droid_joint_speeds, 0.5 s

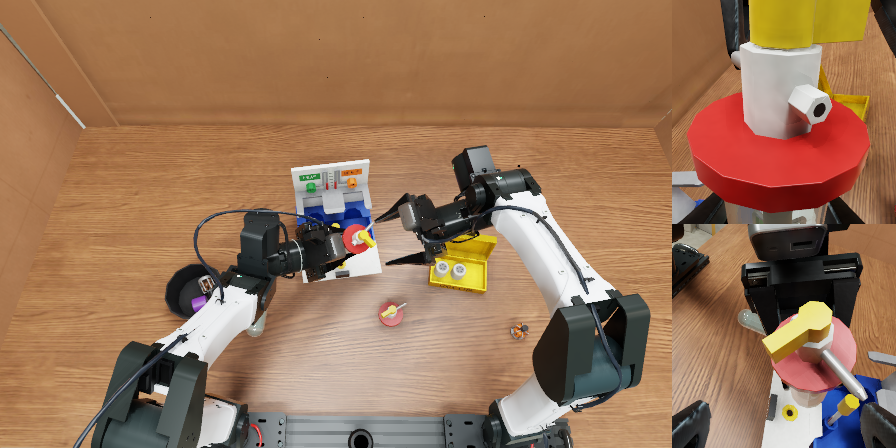R joints 12 100 83 -66 -64 -96, 302 -36 247, -12 89 -43, 95 23 21, 76. L joints -15 82 36 21 51 38, 317 31 200, 35 -90 -26, -91 -27 -30, 39. Camera -18 47 923, 46 1 -89, 1 -100 -1

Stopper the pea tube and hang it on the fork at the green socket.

[-0.01, 0.01, 0.01, -0.03, 0.00, -0.03, 0.20, -0.06, 0.10, -0.36, 0.90, -0.55, -0.65, 0.70]
